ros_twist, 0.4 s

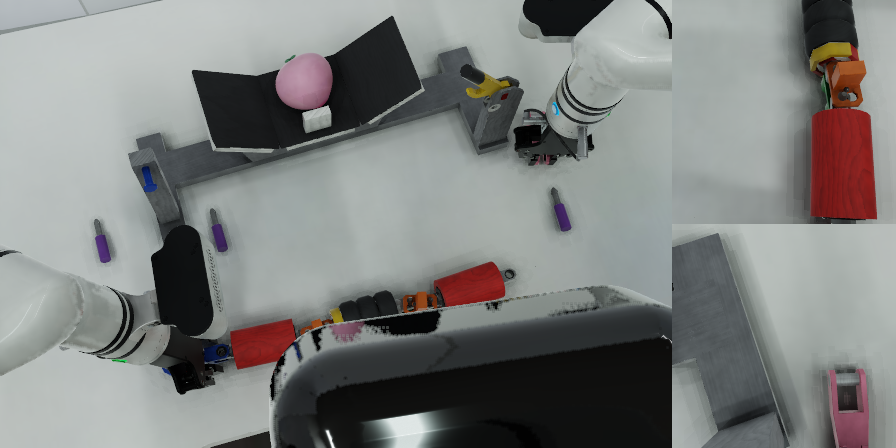R 393 -277 15, 13 -3 -99, -23 -97 0, 16. L 247 155 30, 0 -31 -95, -100 0 0, 25. Camera 16 71 922, 36 -9 -93, -24 -97 0

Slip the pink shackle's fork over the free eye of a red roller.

right_twist: {linear: {x: -0.033, y: 0.017, z: 0.074}, angular: {x: -0.02, y: 0.01, z: 0.07}}
right_gripper: {position: 0.000}
left_twist: {linear: {x: 0.000, y: 0.012, z: 0.035}, angular: {x: 0.00, y: 0.00, z: 0.00}}
left_gripper: {position: 0.025}
